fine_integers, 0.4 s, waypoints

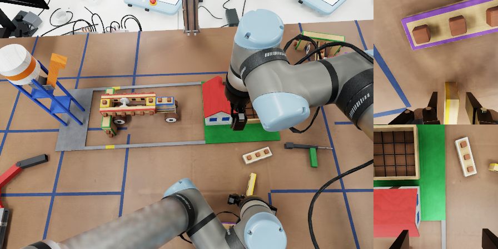R 500 -118 209, 0 3 -100, -100 -3 -1, 83. L 286 -173 27, 33 -10 -94, 29 96 0, 36. Camera 192 -19 828, 41 5 -91, 0 -100 -5
50002,-11773,20883,-22324,21768,260,8299,28641,-17338,2747,4145,27635,-717,3588

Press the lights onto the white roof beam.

50008,-11772,20880,-22336,21779,250,8353,28898,-17373,2224,4139,27630,-728,3588
